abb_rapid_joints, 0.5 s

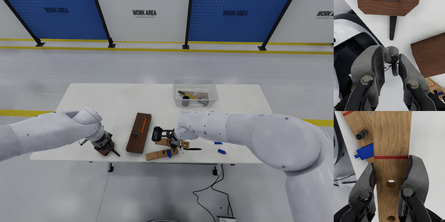R joints 21 -93 -59 -71 17 -22 20, 458 5 84, 4 30 -95, 99 -13 0, 38. L joints -28 -46 55 -88 -106 49 -2, 422 326 107, 0 1 -100, 86 -51 0, 17. Camera 174 14 808, 56 2 -83, 3 -100 -1
T_ROB_R: MoveAbsJ [21.4,-93.1,-59.0,-70.9,16.6,-21.7,20.4], vmax, fine, tool0;
T_ROB_R: g_MoveTo 38.3;
T_ROB_L: MoveAbsJ [-27.5,-45.7,54.7,-87.6,-106.1,49.2,-2.3], vmax, fine, tool0;
T_ROB_L: g_MoveTo 16.8;

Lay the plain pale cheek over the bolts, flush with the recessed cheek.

T_ROB_R: MoveAbsJ [17.2,-98.6,-59.4,-61.2,7.8,-32.8,16.6], vmax, fine, tool0;
T_ROB_R: g_MoveTo 0.0;
T_ROB_L: g_MoveTo 0.0;
